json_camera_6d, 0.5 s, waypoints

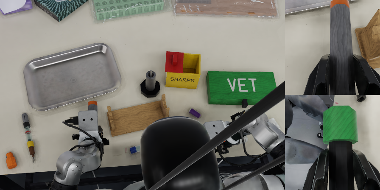R 171 147 893, -66 47 58, -20 -86 47, 27. L -145 99 919, -6 -32 95, 100 -8 4, 27. Camera 908, 0 -48 -87
{"right": {"position": [0.171, 0.147, 0.893], "rotation": [-0.722, -0.200, -0.663, -0.196, -0.859, 0.473], "gripper": 0.027}, "left": {"position": [-0.145, 0.099, 0.919], "rotation": [-0.057, -0.945, -0.321, 0.996, -0.075, 0.043], "gripper": 0.027}}

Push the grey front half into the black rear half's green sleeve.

{"right": {"position": [0.170, 0.145, 0.889], "rotation": [-0.713, -0.212, -0.668, -0.193, -0.857, 0.478], "gripper": 0.000}, "left": {"position": [-0.144, 0.099, 0.917], "rotation": [-0.056, -0.947, -0.316, 0.997, -0.072, 0.040], "gripper": 0.000}}
